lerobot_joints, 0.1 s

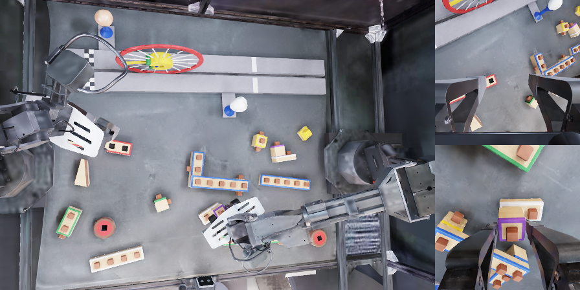R joints 17 23 2 0 64 -103, -126 -36 58, -1 0 -100, -50 86 1, 31. L joints 20 -48 44 0 58 -45, 77 243 248, 19 -55 -81, -48 -78 42, 49. Camera -4 197 870, 7 -27 -96, -2 -96 27
{"right_j1.pos": 16.5, "right_j2.pos": 23.3, "right_j3.pos": 1.5, "right_j4.pos": -0.4, "right_j5.pos": 63.5, "right_j6.pos": -103.2, "right_grip.pos": 48, "left_j1.pos": 19.9, "left_j2.pos": -48.0, "left_j3.pos": 44.0, "left_j4.pos": -0.2, "left_j5.pos": 57.9, "left_j6.pos": -44.9, "left_grip.pos": 76}

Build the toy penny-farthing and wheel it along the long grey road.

{"right_j1.pos": 16.5, "right_j2.pos": 23.6, "right_j3.pos": 2.0, "right_j4.pos": -0.3, "right_j5.pos": 63.0, "right_j6.pos": -103.2, "right_grip.pos": 0, "left_j1.pos": 19.9, "left_j2.pos": -48.0, "left_j3.pos": 44.0, "left_j4.pos": -0.2, "left_j5.pos": 57.9, "left_j6.pos": -44.9, "left_grip.pos": 78}
